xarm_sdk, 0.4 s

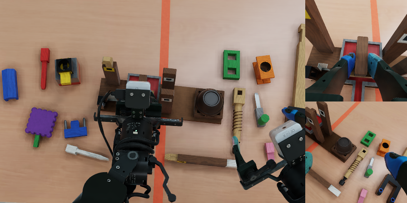R 219 -178 194, 79 40 -47, 50 -86 11, 92. L 312 34 84, 86 -3 -51, -3 -100 0, 15. Camera 44 4 914, 29 1 -96, 3 -100 0
right.set_servo_cartesian([219.0, -178.0, 193.6, 167.1, -61.4, 41.6])
right.set_gripper_position(850)
left.set_servo_cartesian([312.3, 34.2, 84.0, 180.0, -59.5, -1.9])
left.set_gripper_position(142)

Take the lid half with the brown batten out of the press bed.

left.set_servo_cartesian([311.5, 32.9, 98.2, 180.9, -59.8, -3.0])
left.set_gripper_position(0)
